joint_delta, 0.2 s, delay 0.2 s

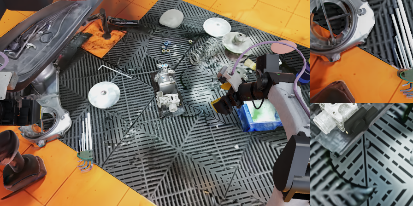R joints -3 115 97 -51 -41 -54, 457 -223 156, 30 65 -70, 87 -48 -7, 85. L joints 14 79 99 -85 6 11, 275 361 306, 44 -1 -90, 3 -100 2, 94. Camera -2 -22 854, 51 3 -86, 6 -100 0

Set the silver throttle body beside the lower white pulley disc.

R524647663418415359499
